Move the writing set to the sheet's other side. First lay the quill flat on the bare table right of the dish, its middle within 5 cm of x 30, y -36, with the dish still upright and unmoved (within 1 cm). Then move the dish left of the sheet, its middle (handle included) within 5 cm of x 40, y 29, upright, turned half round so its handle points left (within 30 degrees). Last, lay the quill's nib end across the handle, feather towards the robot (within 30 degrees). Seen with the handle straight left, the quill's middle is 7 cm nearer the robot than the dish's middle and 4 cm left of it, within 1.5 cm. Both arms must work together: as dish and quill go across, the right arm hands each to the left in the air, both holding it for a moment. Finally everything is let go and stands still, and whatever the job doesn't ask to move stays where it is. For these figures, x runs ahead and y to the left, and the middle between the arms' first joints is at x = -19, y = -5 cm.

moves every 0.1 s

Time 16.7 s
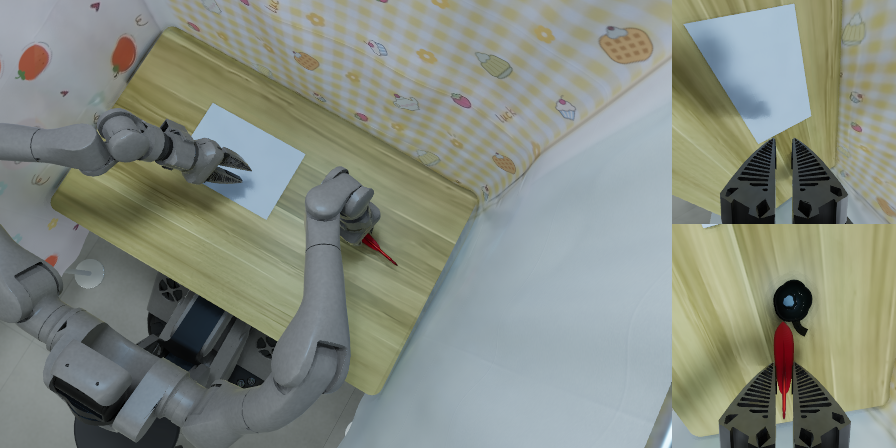C581 R519816290515598487569499572028e499711224 L446798327550587501567461563028e320718313

R508502499500521500490e495504516
R508502500500521501490e495504516
R511502500500520500490
R510502499500520500490
R508503498499520500490
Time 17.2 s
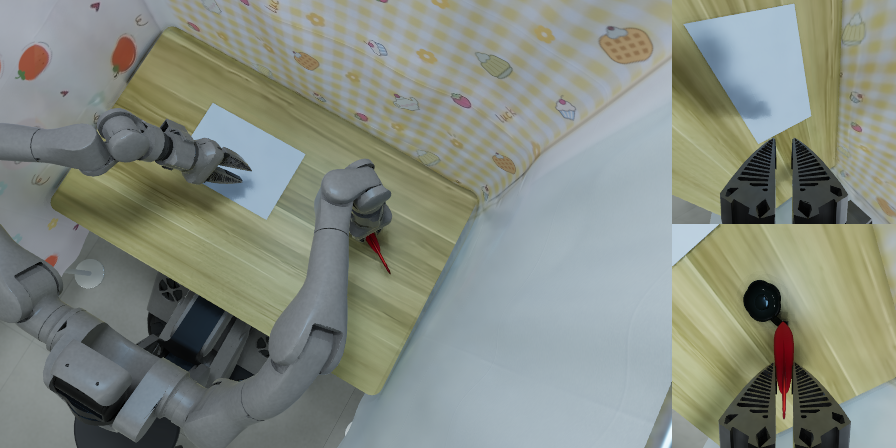C581 R523816291508599485590500544028e498714230 L446798327550587501567461563028e320718313

R508505499499521500490
R508507499499521500490
R507511498500518500490
R506516498500516500490e498510512
R505517498499514500490e497509512
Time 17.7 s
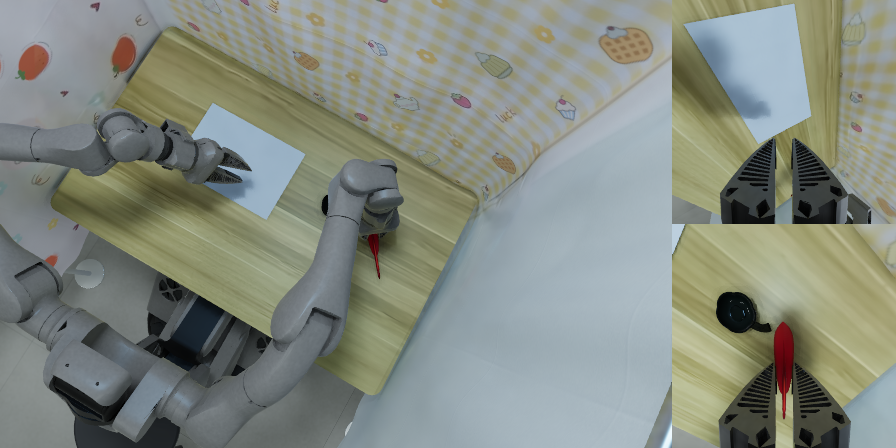C581 R525820292501599484599501513028e498720237 L446798327550587501567461563028e320718313

R507514499499509498490
R504515498499506499490
R502515497499505500490
R502514497499504500490
R501511497
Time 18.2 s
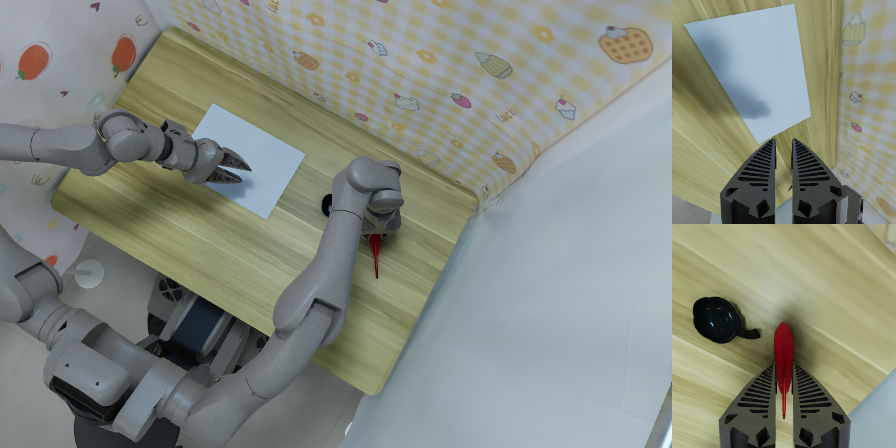C581 R526826292501599483600499504028e498724240 L446798327550587501567461563028e320718313

R501508497e498498502
R501505497500501500524e497496501
R503500500500500499524
R502500499500500500522
R502500499
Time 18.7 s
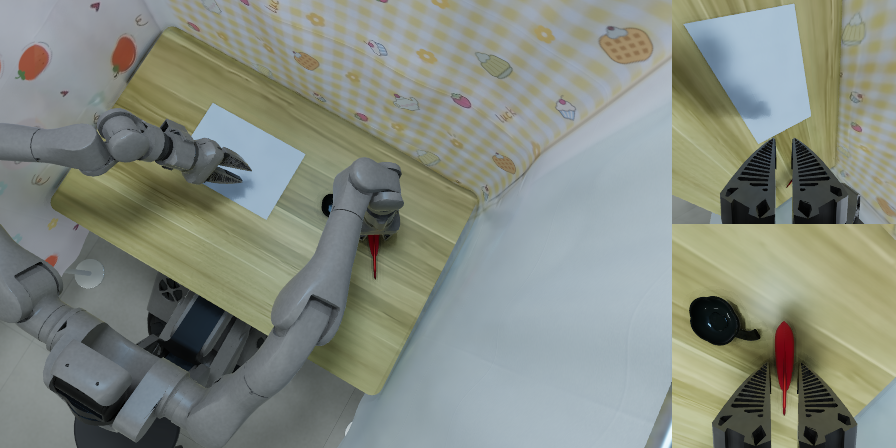C581 R526828292500599483600500503049e497724240 L446798327550587501567461563028e320718313

R503500498
R502500498
hold
R501494501
R500488502
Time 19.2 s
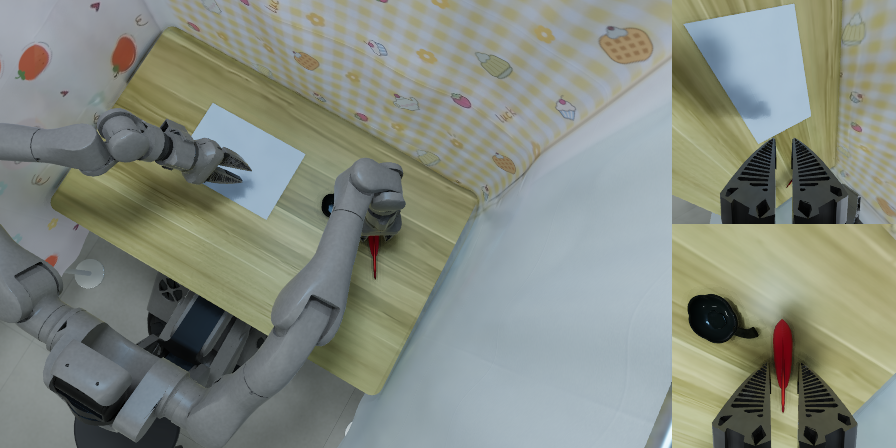C581 R526826291500599483600500502049e497723240 L446798327550587501567461563028e320718313

R500485504
R500485504
R500484504
R500486504
R500492503
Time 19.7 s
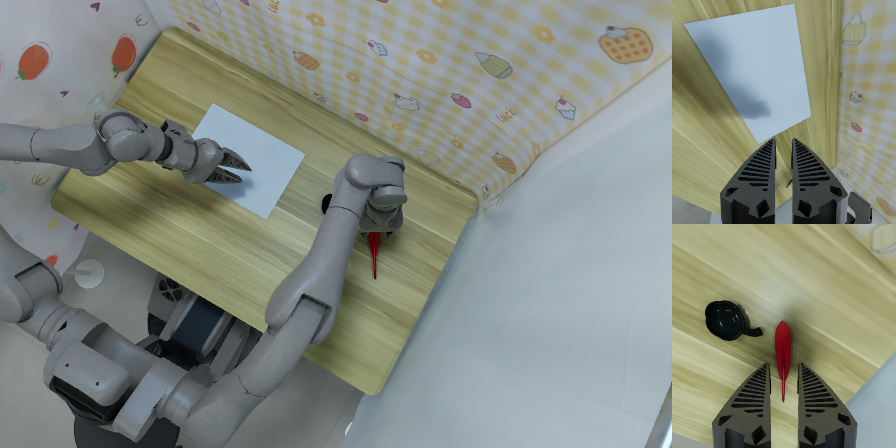C581 R526820292500599483600500502049e495721241 L446798327550587501567461563028e320718313

R500497502
hold
hold
R503499499500499499500e499499500
R510498495499496497500e500496497
R518497489497492494500e500492493
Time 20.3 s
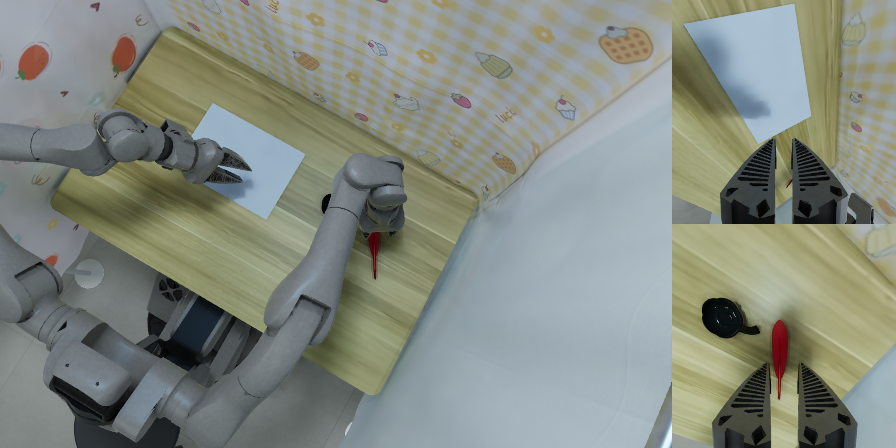C581 R529819291504598482600497507049e495719239 L446798327550587501567461563028e320718313

R526495485497488492500e501488488
R531492484497484491500e502484482
R534490485496480489500e502481478
R533489489496476489500e501480475
R528490494497473489500e501479471
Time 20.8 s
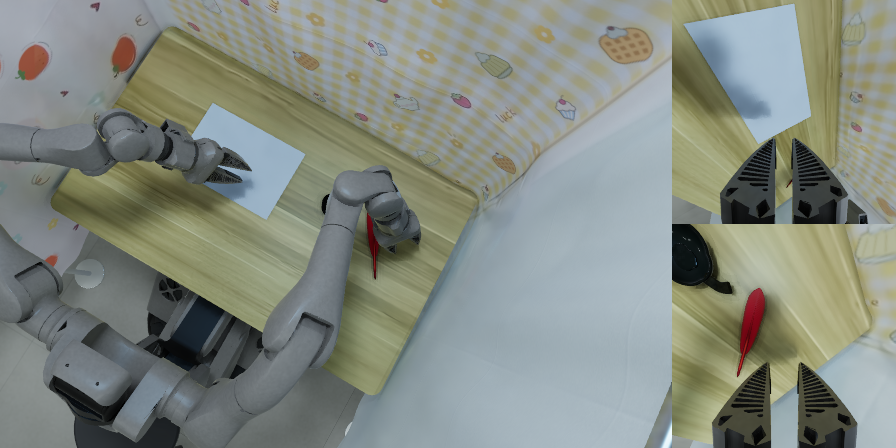C581 R547815284530594481589480541049e496711230 L446797327550587501567461563028e320718313

R521491501499471490500e501479468
R510492509500468492500e500480466
R496495516500466493500e499481465
R480498522501465495500e499484466
R465502524503465497500e499486465
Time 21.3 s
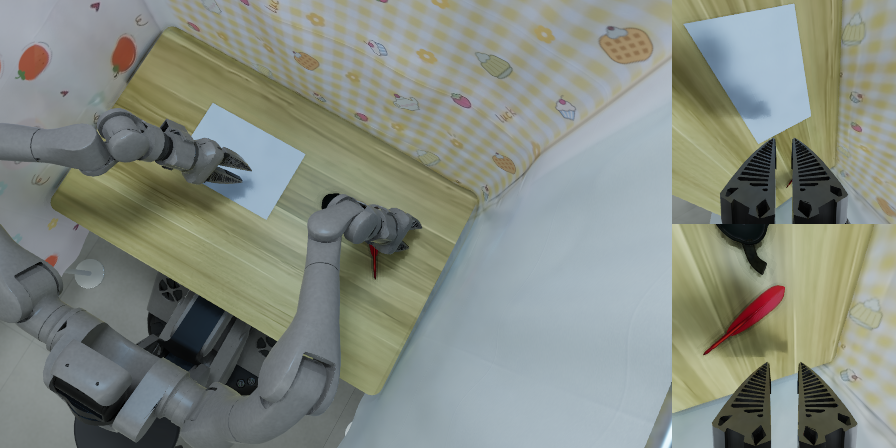C581 R548813292548588505547469583049e496702214 L446797327550587501567461563028e320718313

R452504524504466499500e498488465
R440506522504467500500e498490468
R432506517504469502500e498493470
R429507511503471503500e498495472
R433506507503475503500e498496477
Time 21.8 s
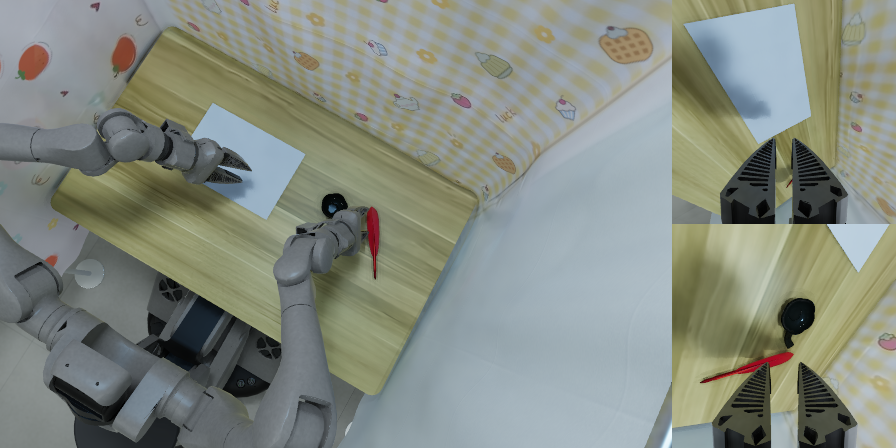C581 R517816301536587535497464593049e495698200 L446797327550587501567461563028e320718313

R442505503503480503500e498498481
R455503500502485503500e499499486
R472502499501491502500e499499491
R488500499501497501500e500500496
R497500499
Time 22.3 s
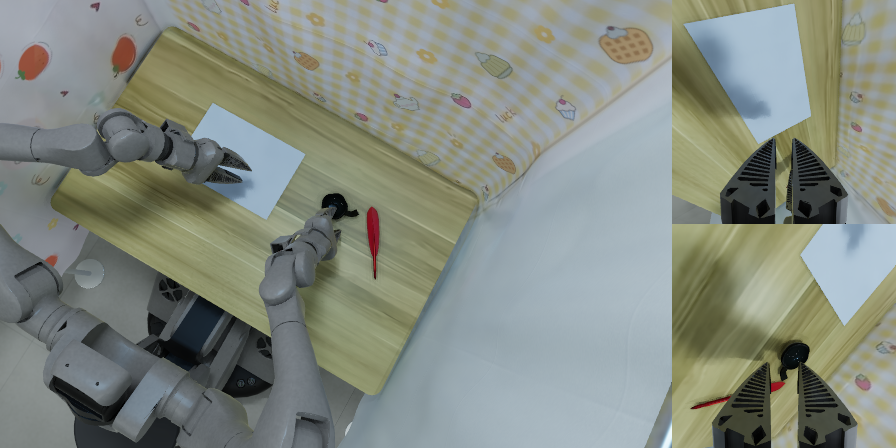C581 R501817302525587543481461590049e494698194 L446797327550587501567461563028e320718313

hold
hold
hold
R502505503500501499478
R502510505500501499478
R501515504500501500491
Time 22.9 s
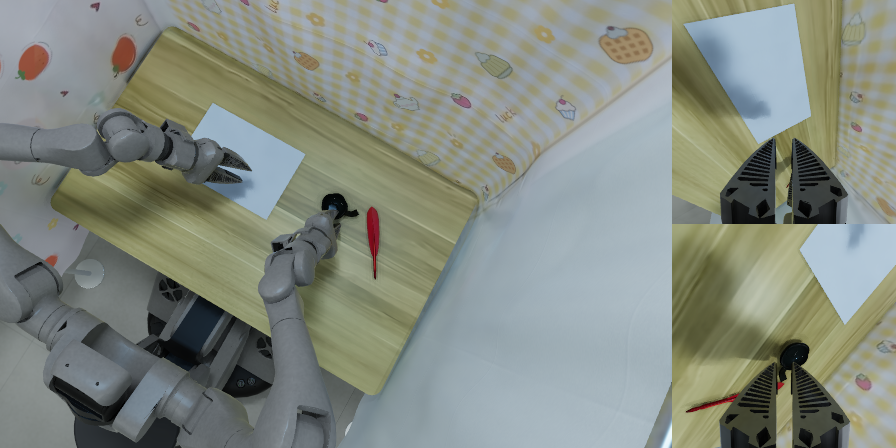C581 R502819303527586544481460590026e495699196 L446797327550587501567461563028e320718313

R502514504e513514509
R501513504e514515508
R500513503
R500510502
R501506503
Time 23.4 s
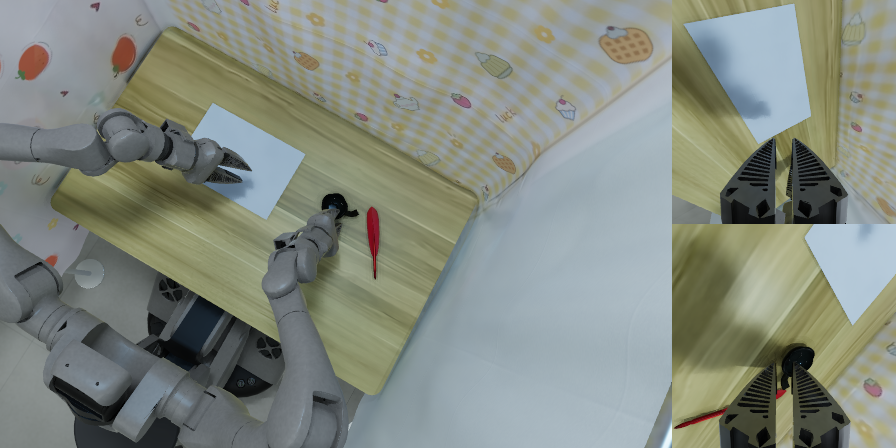C581 R503824304527586543482461590027e499703200 L446797327550587501567461563028e320718313

R501503502500500500473e506508502
R500501502500500500473e506507501
R499502500500501500491
R499502500
R498502499
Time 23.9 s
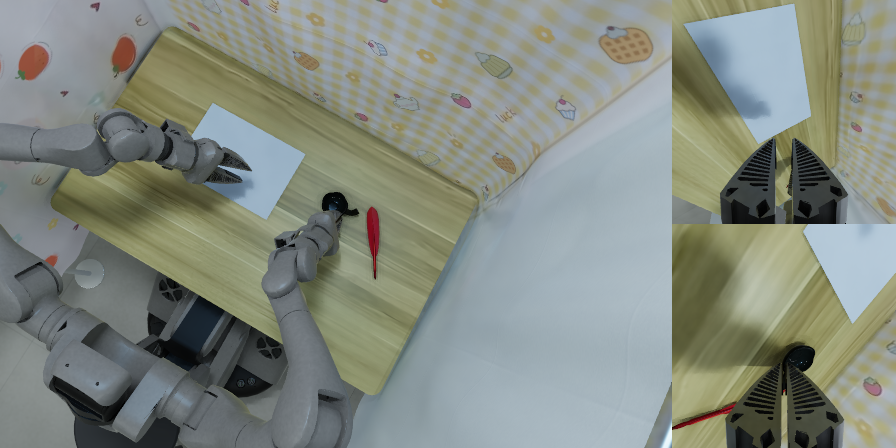C581 R503824305528586543482460590005e500704200 L446797327550587501567461563028e320718313

R498502499
R498495499
R499489499
R499484501
R501482503e503503488
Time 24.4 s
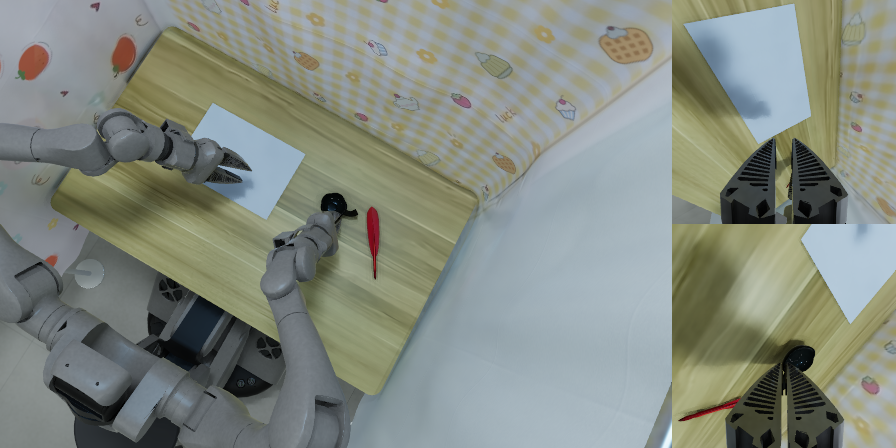C581 R503821304527586542482462591005e500704198 L446797327550587501567461563028e320718313

R501481503e505505488
R501488503
R501493503
R501496502
R501496502
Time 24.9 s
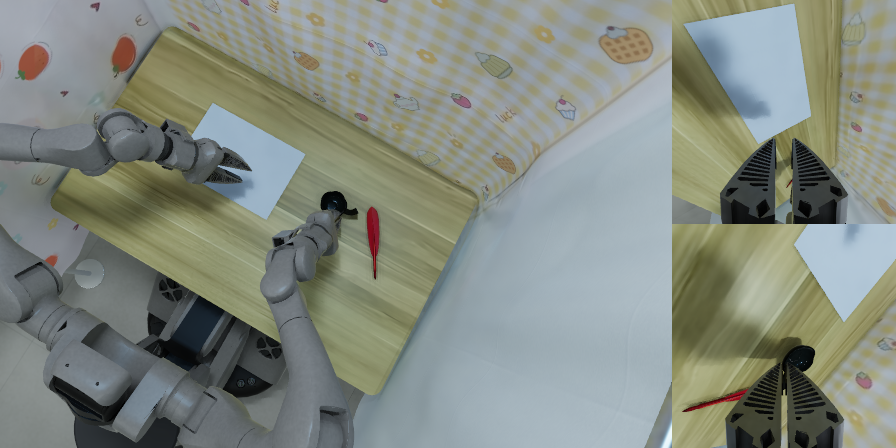C581 R503818304527586543483461590005e501705196 L446797327550587501567461563028e320718313

R500497502
R500497502
R501498502
R501499501
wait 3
R495498504500494500496
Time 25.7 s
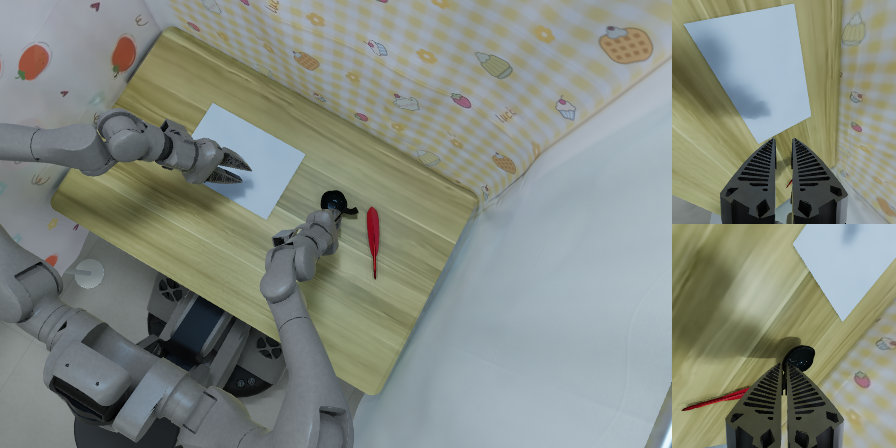C581 R503818305527586543482461590005e501705196 L446797327550587501567461563028e320718313

R491497508500488500496
R489498508500487501496
R488498508500487501496e509513491
R488498509500487500496e511516492
R487500509500487501496
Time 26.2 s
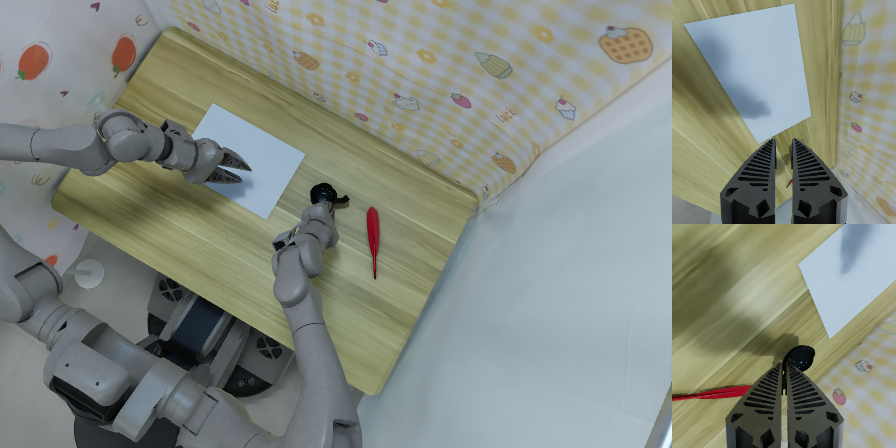C581 R497815310516586549460460582005e504709192 L446797327550587501567461563028e320718313

R486501508500486501496
R488501507500486501496
R488501507499487501496e511518499
R488501507499487501496e513522501
R486502507500487502496
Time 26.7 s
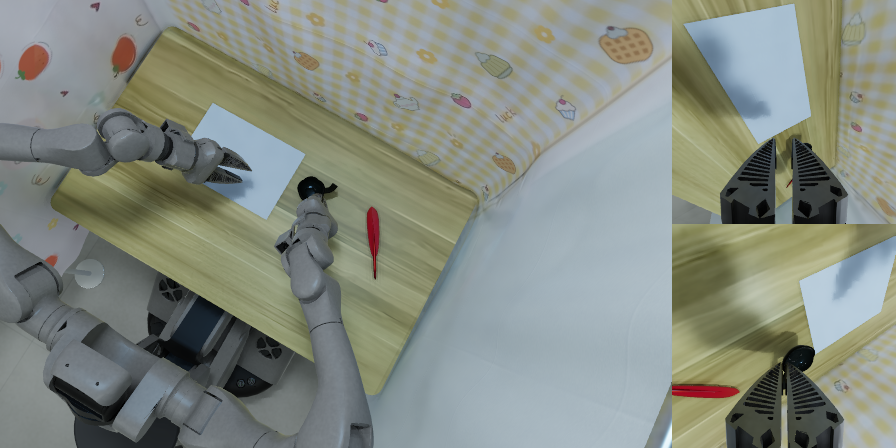C581 R491814315504585552441460570005e507715191 L446797327550587501567461563028e320718313

R487503506500487501496
R487501508500486501496
R487501508499486501496e508514511
R488502507499487500496e508514512
R488505505499487501496
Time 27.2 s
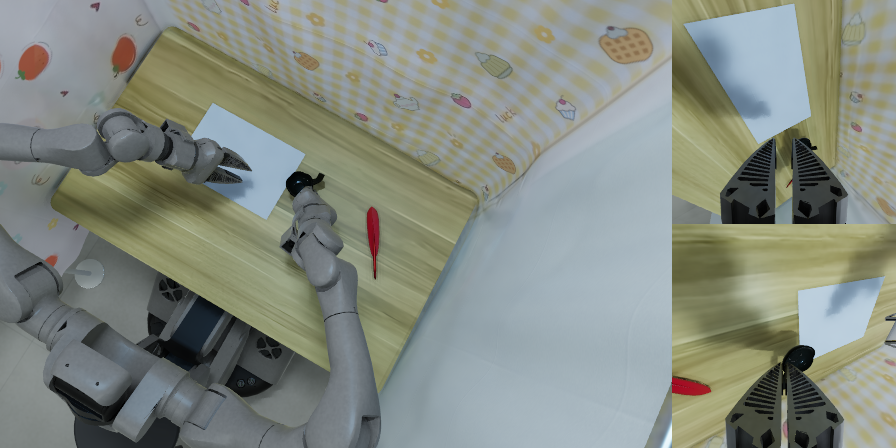C581 R485812320491585552425460553005e510720196 L446797327550587501567461563028e320718313

R487503506499486501496
R488503506499487501496
R487503506499487501496
R487503506499486501496
R487503507499486500496
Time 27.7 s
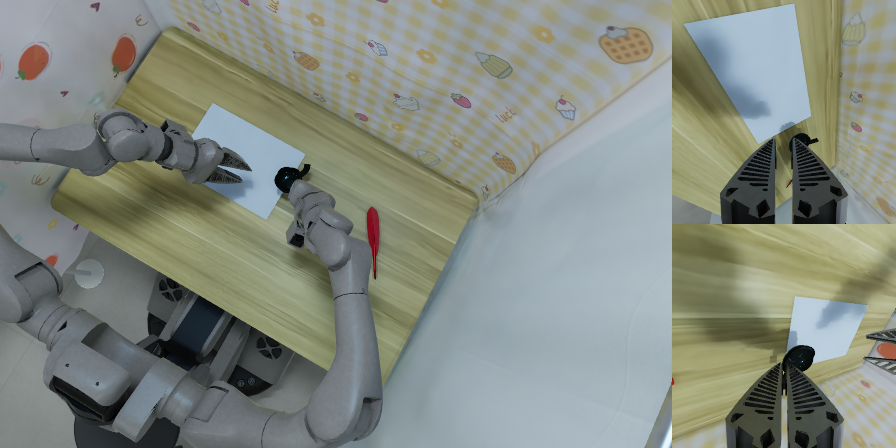C581 R479811325478584549415459533005e510721204 L446797327550587501567461563028e320718313

R488504506498486500496
R487504506498486501496
R487504506499486501496
R487504506499487501496
R488503505498488501496
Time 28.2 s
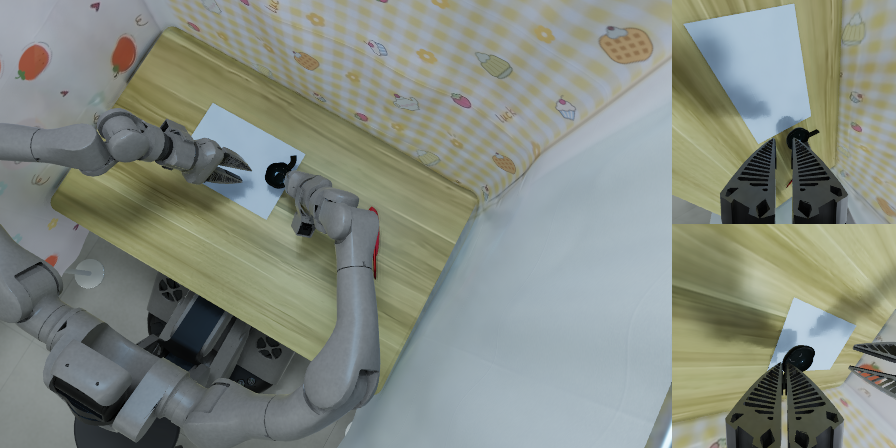C581 R473809329467584543410459511005e509723216 L446797327550587501567461563028e320718313

R489502505498489500496
R489502504499490500496
R490502503499492501496
R490500503499493501496
R489498505499492501496
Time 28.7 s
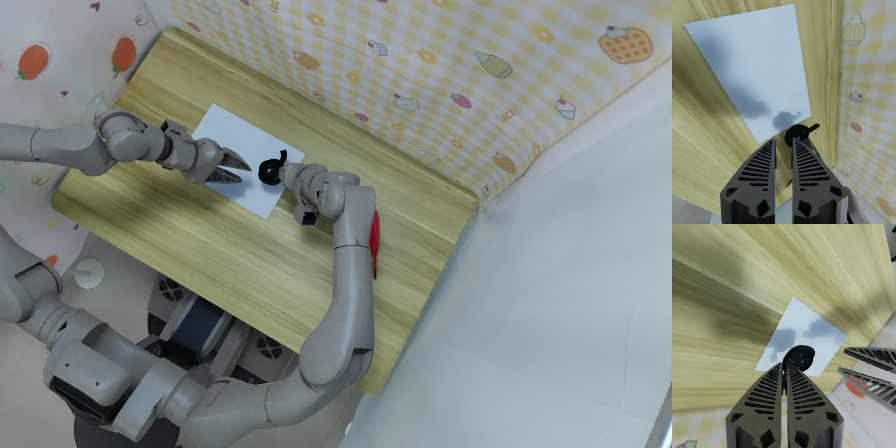C581 R469807332460584537409459496005e507725226 L446797327550587501567461563028e320718313

R488497506499491501496
R488497505498491501496
R488497505498491501496e486496522
R488497506499491500496e484494521
R491497506500494499496
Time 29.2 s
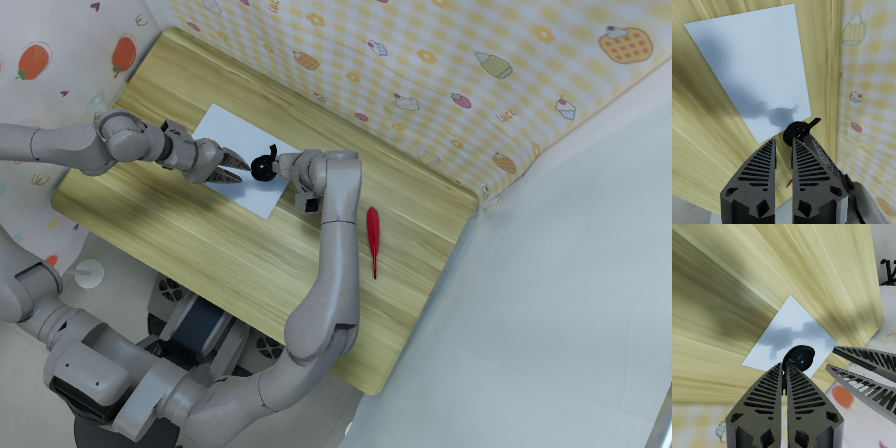C581 R464804335455584529411458483005e501725236 L446797327550587501567461563028e320718313

R493497504
R497501500
R498502499
R498502499
R498502499
R498502499
R499502499
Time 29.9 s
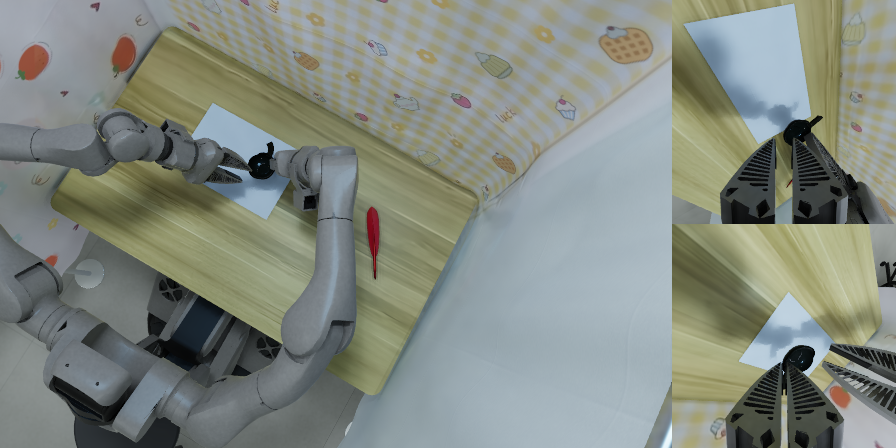C581 R463804336455584529411458482005e500725237 L446797327550587501567461563028e320718313

hold
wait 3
R499500500500500500506 L503505501499500499500
L505511502
L506515503
L506515503
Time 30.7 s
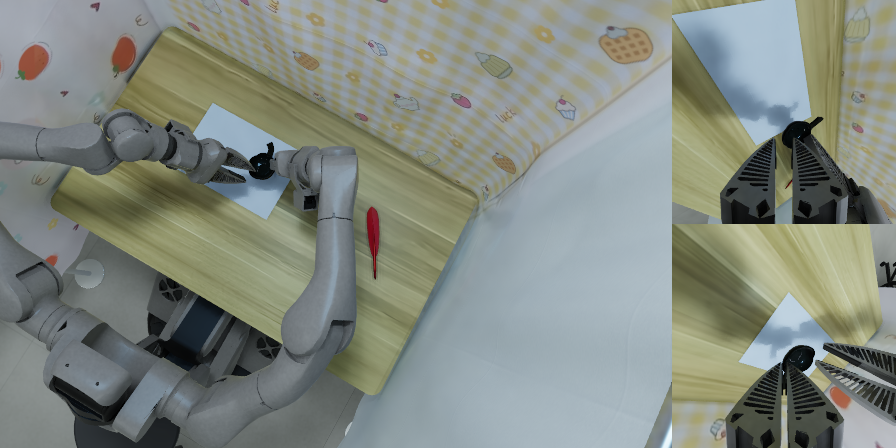C581 R463804336455584529411458482005e500725237 L448801327551586500567460563028e321719314

Re496492499 L506513501499501500500
Re495490499 L505511500
R500497502 L503509501e504494499
L502507501e503492497
L503498500501500499495
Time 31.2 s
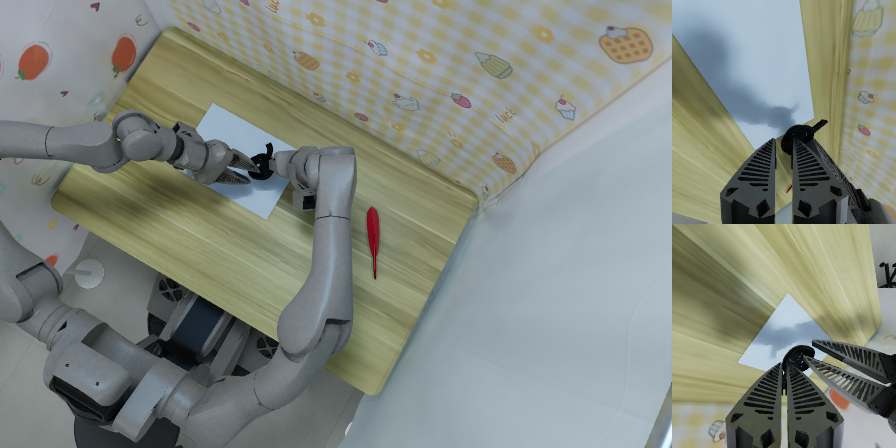C581 R463804336455584529411458482005e499723237 L450805328551586499567461563028e324719315

L502499500501500499495
L500501499500500500491
L499501500500499500491
L499501500500499500491
L498502501500500501493
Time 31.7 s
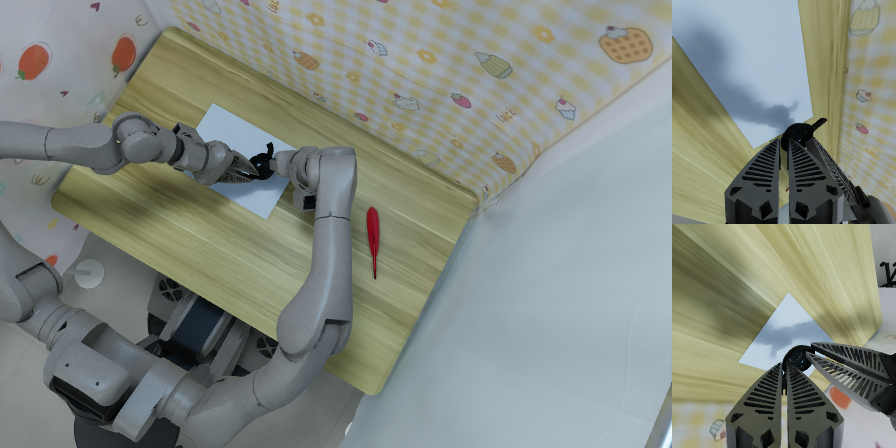C581 R463804336455584529411458482005e499722237 L451805327552586500567460563013e324718315

L499501501500500500494
L500500501500500500495
L500500500500500500495
L501500500500500500495
L501500500500500500495
L500500500500500500506
hold
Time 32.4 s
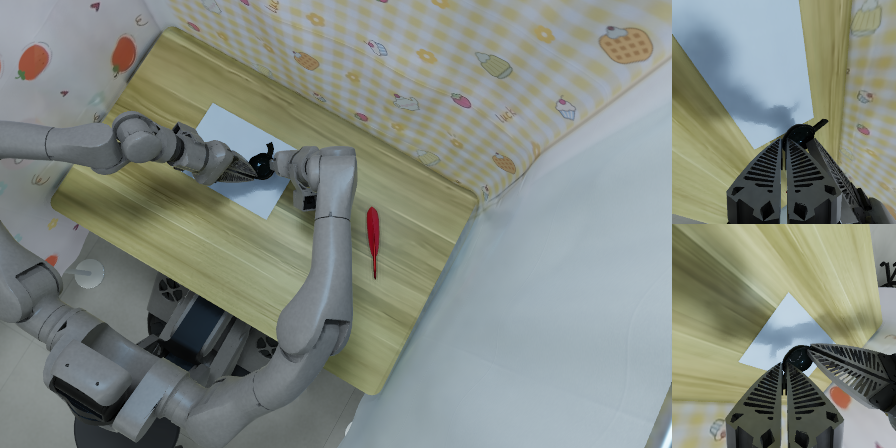C581 R463804336455584529411458482005e499722237 L450805328551586500567460563006e324719315

hold
hold
hold
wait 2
R500500500500500500526
R500500500500500500526
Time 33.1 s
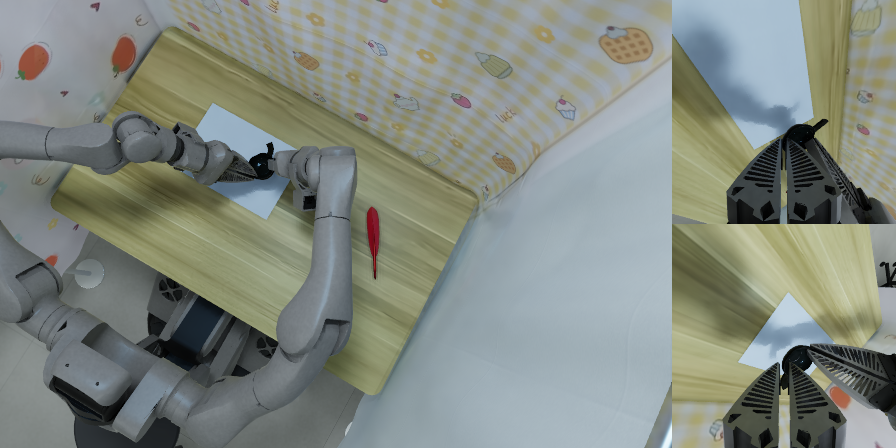C581 R463804336455584529411458482021e499722237 L450805328551586500567460563006e324719315

R501500500500500500516
hold
hold
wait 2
R504495498500500500507
R506490496500500500507
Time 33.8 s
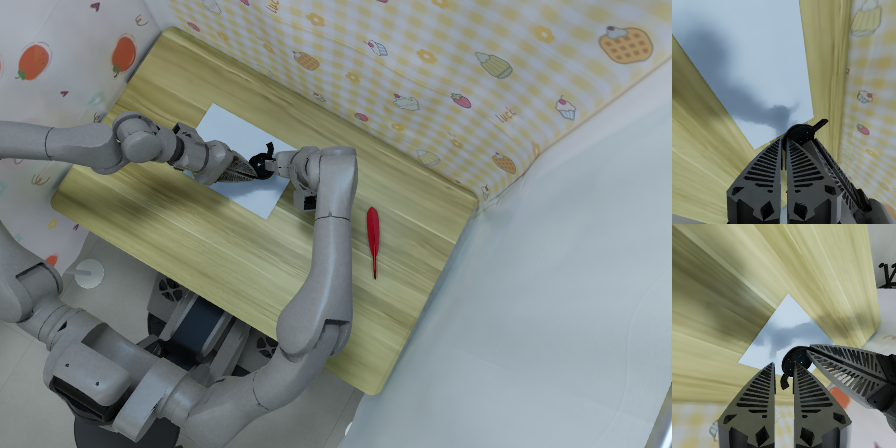C581 R463803335454584528411458482033e499722237 L450805328551586500567460563006e324718315

R508486496e495488496
R507488498e494487497
R506489499 L497501505500496500500
R508490495500500499500 L493502510500493500500e496495496
R511495492499500498500 L491503512500491500500e495495495
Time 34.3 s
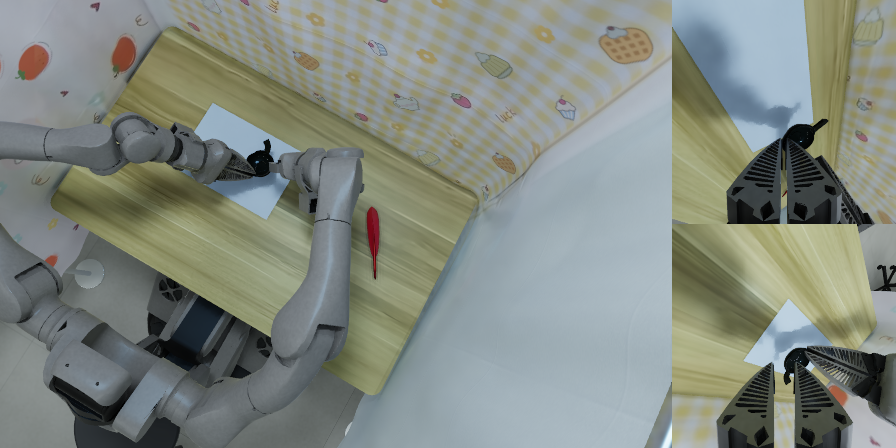C581 R467799332455585528411459482035e498718235 L449806330551586503563460567006e323718314

R512499491499500497500 L492500513500491500500
R511501490e499490490 L490502513500491501500
R510502489499500498500e499489490 L490503512500491501500
R508499491500500497500 L490503512500491500500
R508500491 L490503512500491500500
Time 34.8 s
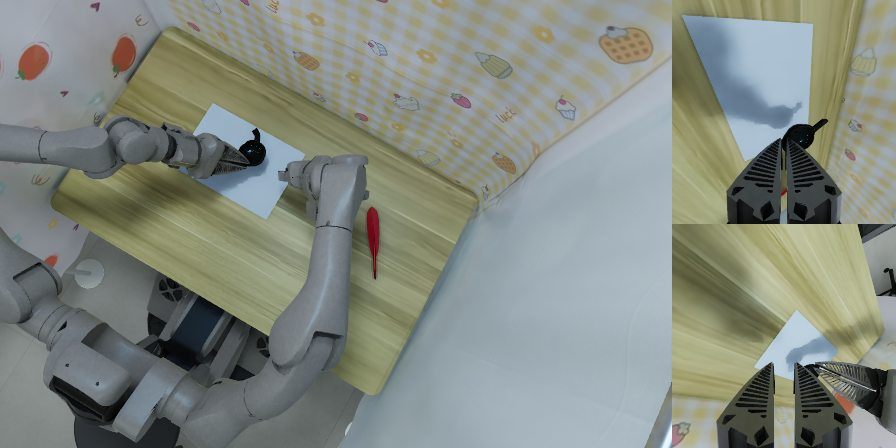C581 R472800327459587526409462483035e498715231 L444807336550586511551461576006e321718313

R510501491499500498500 L491502512500491500500
R511502491499500497500 L491502512500491500500
R510502490 L491503512500491501500
R511503489499501498500 L490503512500491501500
R511502490499501497500e498492492 L491503512500492500500e499505502
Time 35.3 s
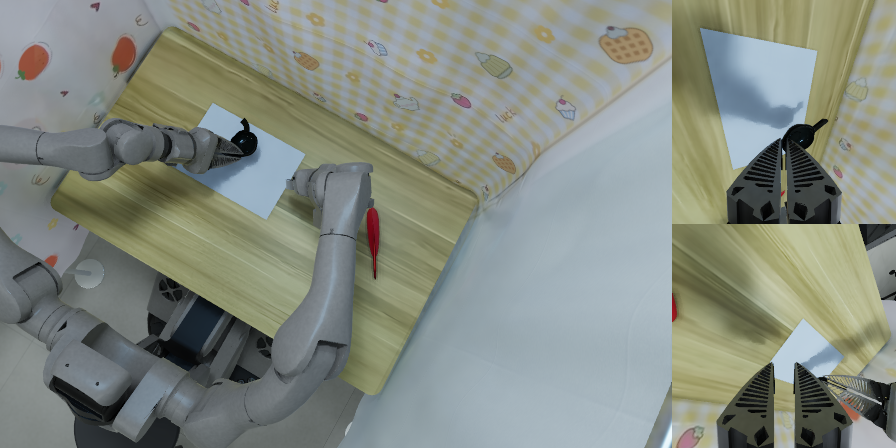C581 R478802322463589525407465485035e499713228 L440808343548586519539460583006e320718313

R511502490e497491493 L491504512500492500500
R508500491499500498500 L489506510500491501500
R508501491499500498500 L490505511500491501500
R509502490499500497500 L490505511500491501500
R510503489 L490504511500491501500
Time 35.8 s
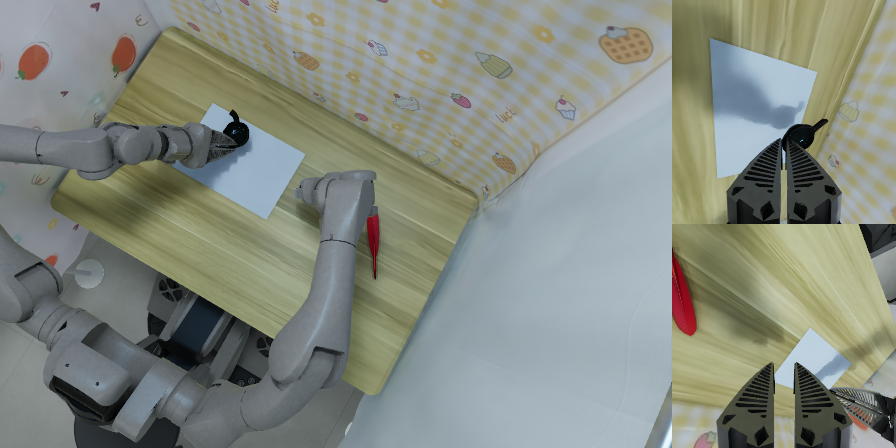C581 R482804317466591523406469485035e498711225 L436809348545586525527460588006e320719314

R511502490499500497500 L490504512500491501500
R512502490499500497500 L491504512500491500500
R511502490499500498500 L491504512499491500500e504492497
R510503490499501498500 L490505512499492501500e505489496
R509503490499501498500e498494494 L495495514501492499500
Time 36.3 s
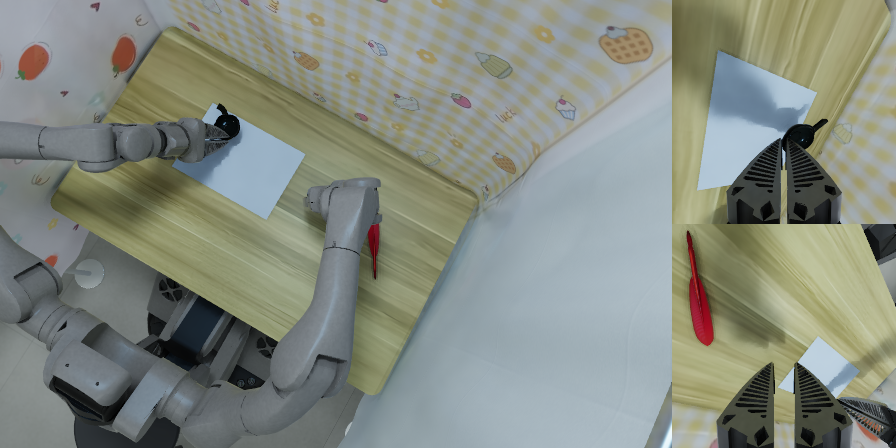C581 R489806312471593521405473487035e499710221 L431812355539586532511461592006e322717313

R510502489499500498500 L495498512501492499500
R508501491499500498500 L491502512500491501500
R509502491499500497500 L491503512500491501500e507490497
R511502490499500497500 L491503513500492501500e507488495
R511502490499501498500 L495497513501492499500
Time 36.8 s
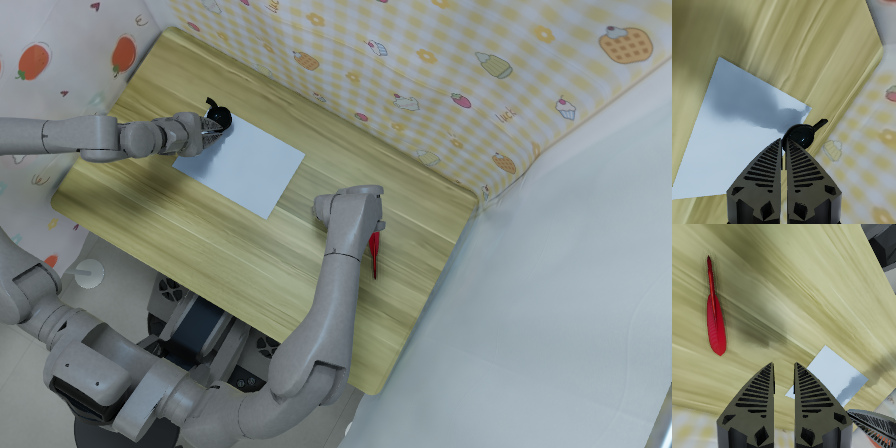C581 R493807307474595519404477488035e499708218 L426814361533587537497462592006e325715313

R510502490499501498500 L495497513501491499500
R510503489498500498500 L494501512501492500500
R511503489498500498500 L493501513501492500500
R510503489499501498500 L493502512500491500500e508488495
R510503489499501498500 L493502512500491499500e509487494
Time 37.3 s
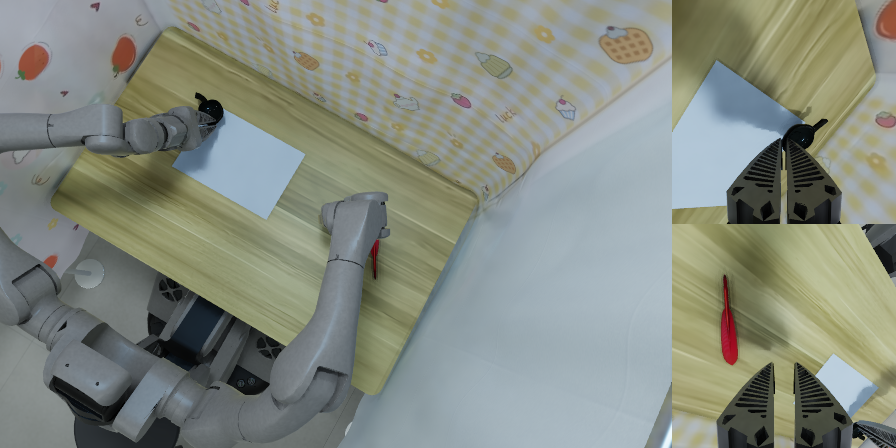C581 R499809301478596517403480489035e499707216 L421816366526587542483462591006e328712312

R510502489499501498500 L497495514501492499500
R510502489498501497500 L496497513501492499500
R510503489498501497500 L494500513501492500500
R511503489e504503493 L493501512500491500500
R511503489499500498500e505504493 L493501513500491500500
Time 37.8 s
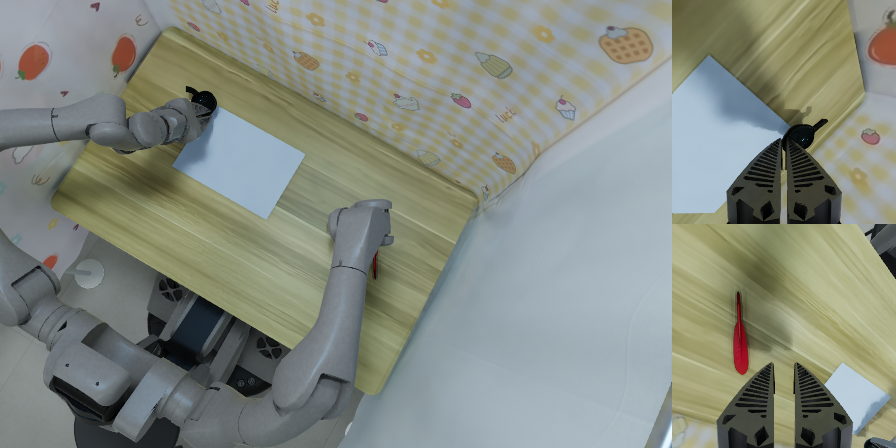C581 R504811296483597514402484491035e500707213 L417816373519587546469461587006e332710312

R509502490499501498500 L493501513500492499500
R509502490499501498500 L493502512500492499500
R510503489498501498500 L493503512500491500500e510495498
R511503489498500497500 L494503512501491500500e512495499
R510503489498500497500 L495500513501492500500
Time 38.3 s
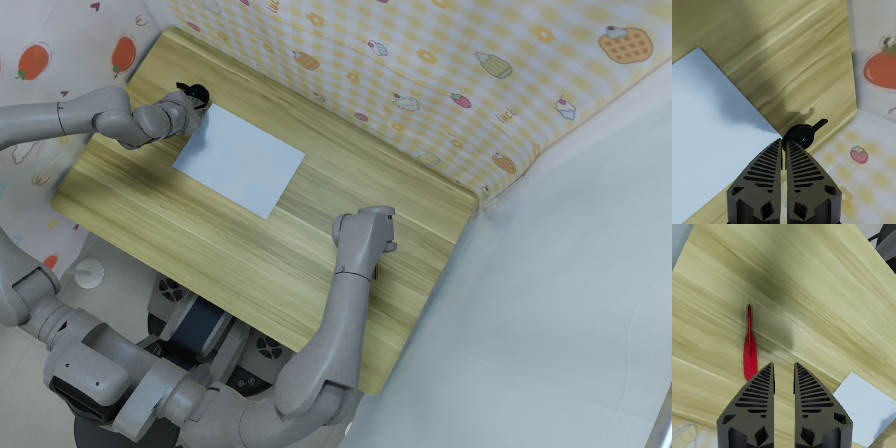C581 R509812291487598511401488492035e501707211 L413818378512587548456461581006e336709312

R510503489 L494503512500492500500
R511503489499501498500 L493505513500492500500
R510502490499501498500 L493506511500492500500
R509502490499501498500 L493506511500492500500
R510503489498501498500e505505494 L493507511500492500500
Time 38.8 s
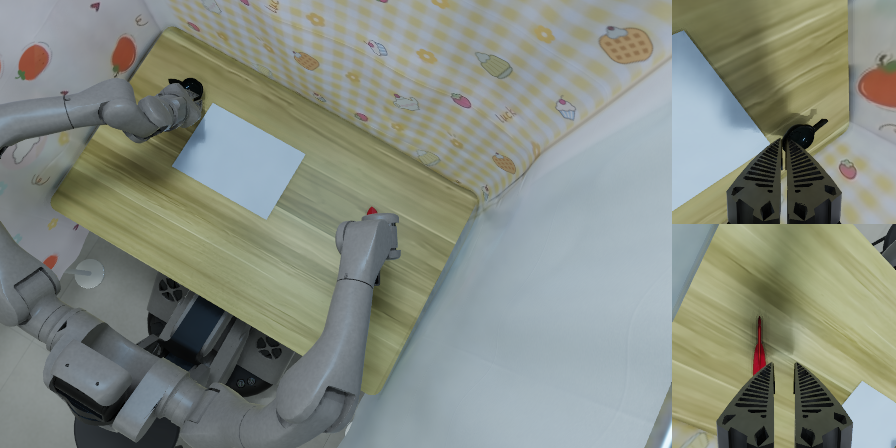C581 R514814286491599509401491493035e502707208 L409820384505587549445461574006e340709313

R510503489498501498500e505506495 L493508511500492500500
R509504489498501498500 L493508510500492500500
R507504491 L496508506500495500500
R506503493 L499508503e500508505
R508502492499501498500 L500508501e498508505
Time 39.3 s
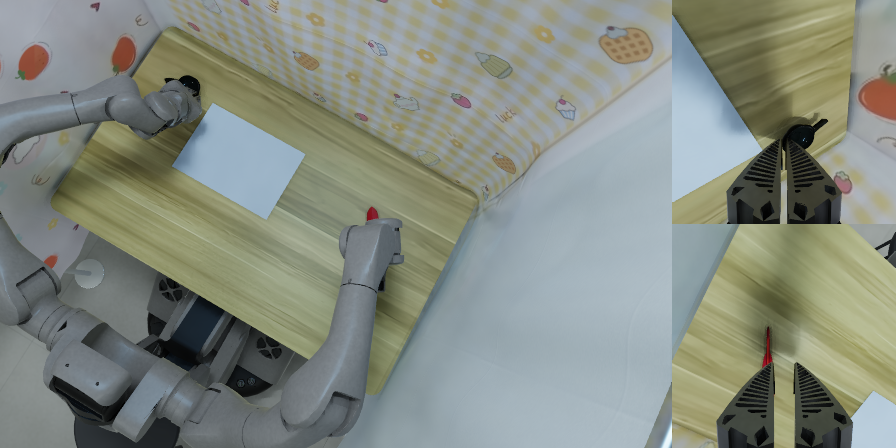C581 R519815281494600507400494495035e503709207 L407823388501587550439461569006e342711314

R509502490 L499508500
R509503489499501498500 L499504500500499500521
R509503489498501498500 L501501500500500500521
R507502491 L502501499500500500513
R505501494499500499500 L501496496
